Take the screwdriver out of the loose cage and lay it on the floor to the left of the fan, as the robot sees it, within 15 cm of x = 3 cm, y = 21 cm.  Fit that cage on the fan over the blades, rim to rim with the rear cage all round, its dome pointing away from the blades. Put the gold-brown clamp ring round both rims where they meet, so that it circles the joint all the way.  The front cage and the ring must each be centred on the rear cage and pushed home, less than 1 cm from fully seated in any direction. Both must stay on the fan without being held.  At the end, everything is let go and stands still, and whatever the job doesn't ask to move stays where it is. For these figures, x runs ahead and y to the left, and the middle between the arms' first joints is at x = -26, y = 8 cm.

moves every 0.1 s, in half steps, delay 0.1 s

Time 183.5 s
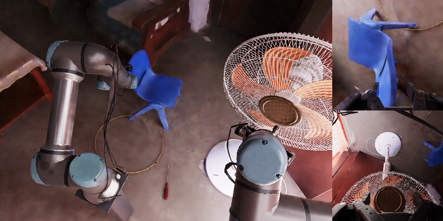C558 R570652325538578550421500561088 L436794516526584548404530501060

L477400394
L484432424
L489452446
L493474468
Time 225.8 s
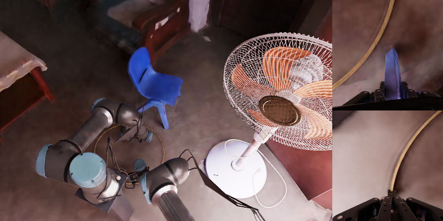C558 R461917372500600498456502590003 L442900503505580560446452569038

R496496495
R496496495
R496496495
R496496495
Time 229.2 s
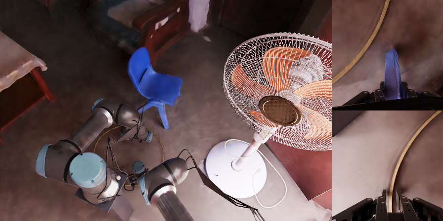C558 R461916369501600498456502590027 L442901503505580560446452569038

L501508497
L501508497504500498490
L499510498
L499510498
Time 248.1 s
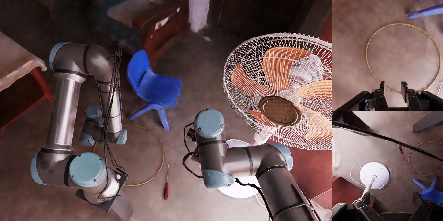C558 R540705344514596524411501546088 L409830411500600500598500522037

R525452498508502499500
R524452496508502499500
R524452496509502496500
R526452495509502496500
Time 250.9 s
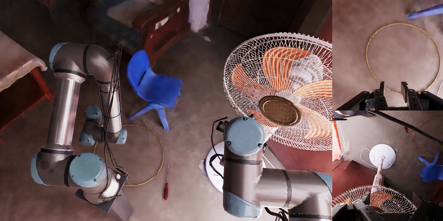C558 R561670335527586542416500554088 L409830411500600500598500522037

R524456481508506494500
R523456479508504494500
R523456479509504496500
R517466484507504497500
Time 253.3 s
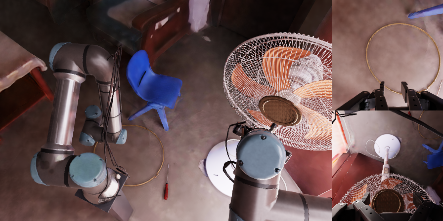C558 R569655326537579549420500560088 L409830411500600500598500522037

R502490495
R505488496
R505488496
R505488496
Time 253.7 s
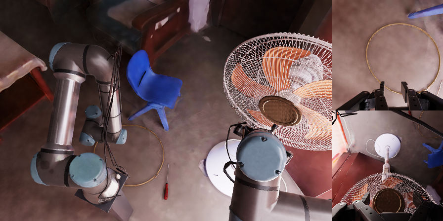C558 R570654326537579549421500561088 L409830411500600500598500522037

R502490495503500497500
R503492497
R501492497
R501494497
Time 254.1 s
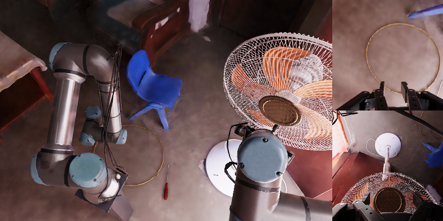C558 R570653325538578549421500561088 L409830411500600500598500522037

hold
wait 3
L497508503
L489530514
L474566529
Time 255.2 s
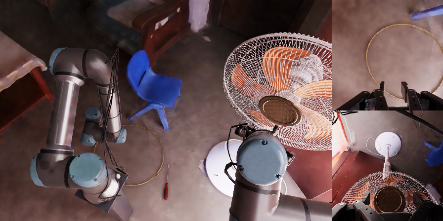C558 R570652325539577550421500561088 L405842416500600500598500522037

L412680534
L402696521
L394708508500502500500
L382728491
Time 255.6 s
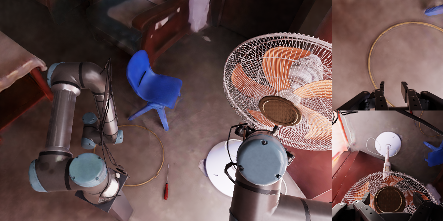C558 R570652325539577550421500561088 L393866421500600500598500521037

L407682487
L407684473500502500500
L415676461
L418672453
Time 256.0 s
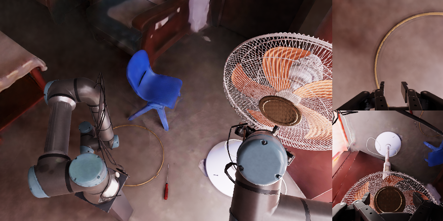C558 R570652325539577550421500561088 L381890420500600500598500520037

L428654451
L445620459500502500500
L465578470
L479546481
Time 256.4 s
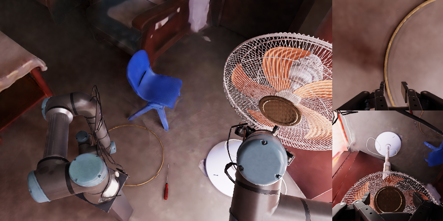C558 R570652325539577550421500561088 L372908415500600500598500520037

L489524490
L495512493
L497506497
hold
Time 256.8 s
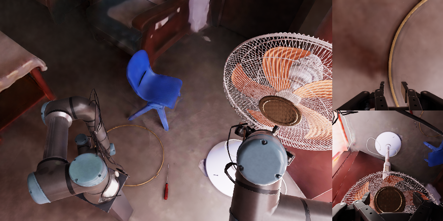C558 R570652325539577550421500561088 L370912413500600500598500519037

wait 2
L500504500
L500504500
L500506500
L500508500
L500508500
L500508500
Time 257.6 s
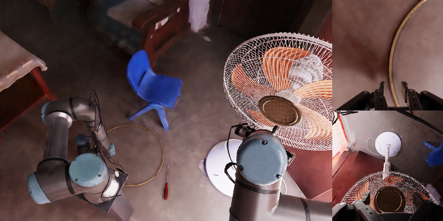C558 R570652325539577550421500561088 L370913413500600500598500519037

L500508500
L499508498
L499508498
L499508498
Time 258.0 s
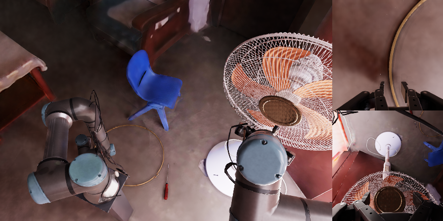C558 R570652325539577550421500561088 L370914413500600500598500519037

L500508500
L500508500
L498508501
L498508501
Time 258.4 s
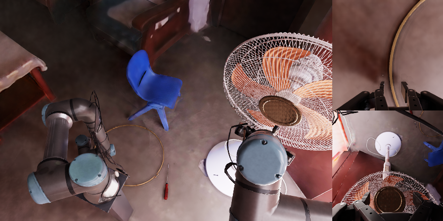C558 R570652325539577550421500561088 L370915413500600500598500519037

L498508501
L500508500
L500508500
L500506500
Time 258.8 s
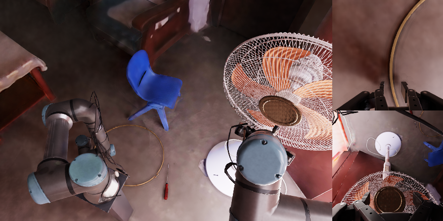C558 R570652325539577550421500561088 L370916413500600500598500519037

L500506500
L500506500
L500506500
L500504500
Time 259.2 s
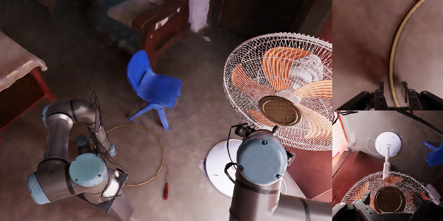C558 R570652325539577550421500561088 L370917413500600500598500519037

L500504500
hold
L500504500
L500504500
L500504500
L500504500
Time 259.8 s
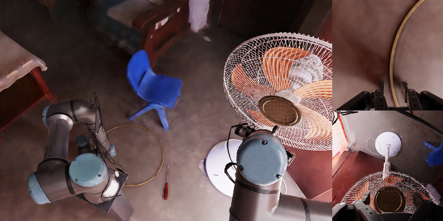C558 R570652325539577550421500561088 L370917413500600500598500519037

L500504500
L500504500
L500504500
L500504500
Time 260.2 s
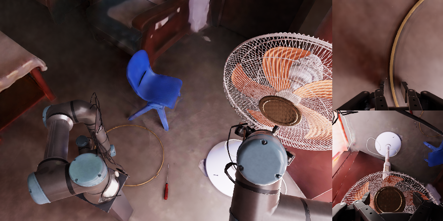C558 R570652325539577550421500561088 L370918413500600500598500519037

L500504500
L499504498
L499504498
L500504500
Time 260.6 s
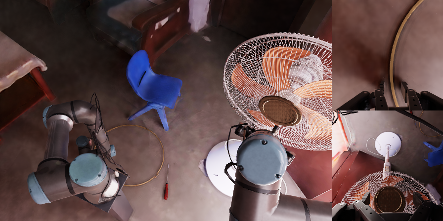C558 R570652325539577550421500561088 L370918413500600500598500519037

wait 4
L500498500
L500494500
L502494499500498500463
L500494500500498500463
L499494503500498500463
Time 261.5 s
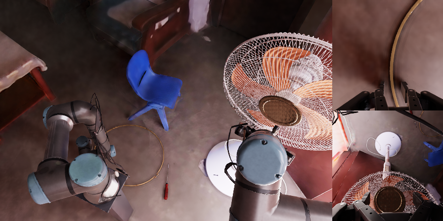C558 R570652325539577550421500561088 L370919412500600500598500519037

L500494504
L499496503500500500473
L499496503500500500488
L499498503
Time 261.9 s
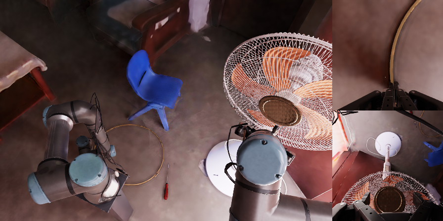C558 R570652325539577550421500561088 L370918412500600500598500520003

L499498503
hold
L499498503
L499498503
L499498503
L499498503
L499498503
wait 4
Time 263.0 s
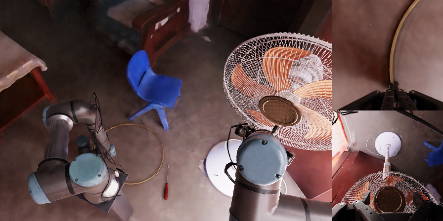C558 R570652325539577550421500561088 L370918413500600500598500520003

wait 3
L500488500
L500476500
L506454499504504498497
L511436500508506499497
L533430501519518494497
L553426501529528492497
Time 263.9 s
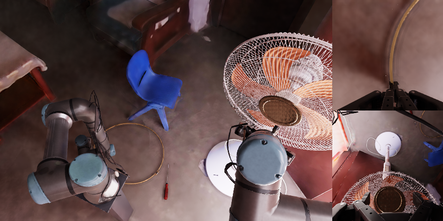C558 R570652325539577550421500561088 L370913413500600501598499519003

L575424506538536487497
L590420510543542488497
L604410517547544488497
L615404523549544487497
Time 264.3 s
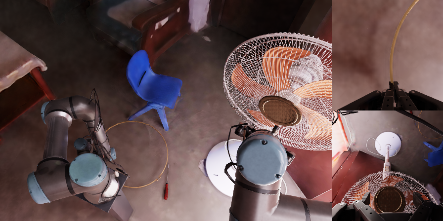C558 R570652325539577550421500561088 L378904413506599515600493505003

L628394527549544487497
L639388528549544487497
L646384529549544487497
L615410521537534490497
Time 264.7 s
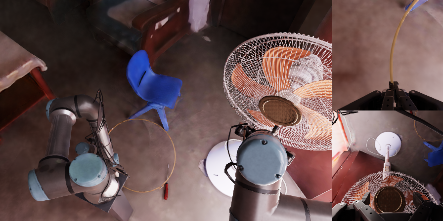C558 R570652325539577550421500561088 L393892417515593533598489485003

L619408522535532491497
L623404522535532489497
L637394523536534488497
L648386524536536488497
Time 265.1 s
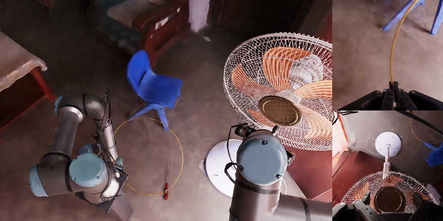C558 R570652325539577550421500561088 L408880420525586545594489469003

L617412516528528490497
L620410515526528490497
L625406515528526490497
L639394517531528491497
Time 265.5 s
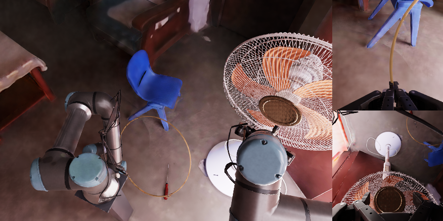C558 R570652325539577550421500561088 L423868423535578552589490456003

L650384519533530490497
L618410514525524493497
L621406512525524493497
L625404510525522493497
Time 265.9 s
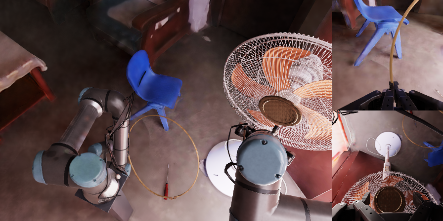C558 R570652325539577550421500561088 L439856425544570557583493445003

L637392509529524492497
L648384509531524491497
L616408505525520491497
L620406504525520491497
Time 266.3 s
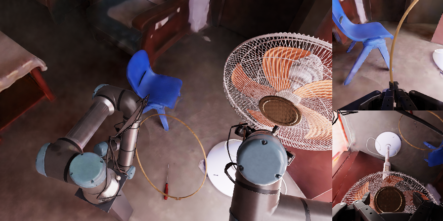C558 R570652325539577550421500561088 L455844426551562560577498436003

L623402502526520490497
L636392501531520491497
L648384498533522490497
L617408497526516490497
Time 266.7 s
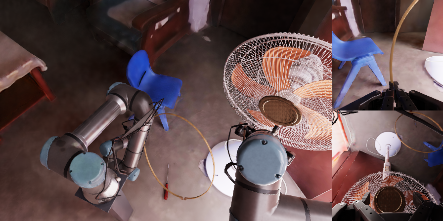C558 R570652325539577550421500561088 L470832427559553562571503430003

L619406493526516490497
L623402487528516490497
L637392483532518488497
L647382476536518486497
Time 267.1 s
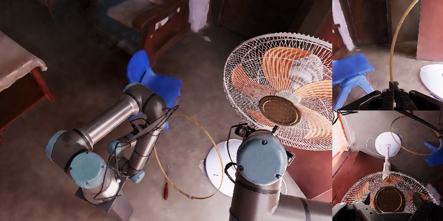C558 R570652325539577550421500561088 L485820426565543563566509426003

L616408479528514490497
L618406476528514490497
L620402469530514489497
L632392461535514489497
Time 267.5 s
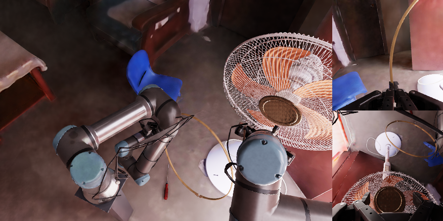C558 R570652325539577550421500561088 L501807424571531563562516423003

L640384451538514487497
L609410460530510489497
L611406453530510489497
L612404446529508487497
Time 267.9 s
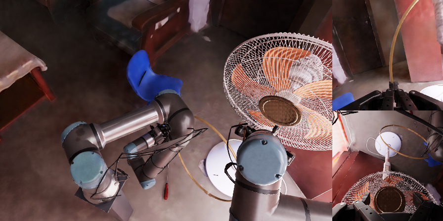C558 R570652325539577550421500561088 L516795419576519563558524422003

L620394436531508486497
L625384423529506483497
L597410437522504486497
L596406429521504484497
